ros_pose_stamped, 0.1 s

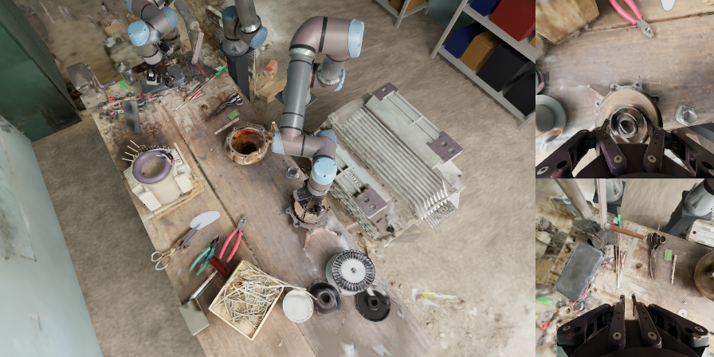R 519 -64 219, -13 -2 -99, -17 99 0, 15. L 420 752 122, -1 -2 -100, -34 -94 2, 71. Camera 883 993 1314, -31 -33 -89, -74 67 1
right_pose: {position: {x: 0.5186, y: -0.0643, z: 0.2186}, orientation: {x: 0.083, y: -0.994, z: 0.006, w: 0.066}}
right_gripper: {position: 0.0153}
left_pose: {position: {x: 0.4197, y: 0.7525, z: 0.1217}, orientation: {x: 0.985, y: -0.175, z: -0.005, w: 0.009}}
left_gripper: {position: 0.0712}

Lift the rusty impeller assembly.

right_pose: {position: {x: 0.5187, y: -0.0643, z: 0.2184}, orientation: {x: 0.083, y: -0.994, z: 0.006, w: 0.066}}
right_gripper: {position: 0.0159}
left_pose: {position: {x: 0.4265, y: 0.7449, z: 0.1346}, orientation: {x: 0.987, y: -0.160, z: 0.002, w: 0.002}}
left_gripper: {position: 0.0310}
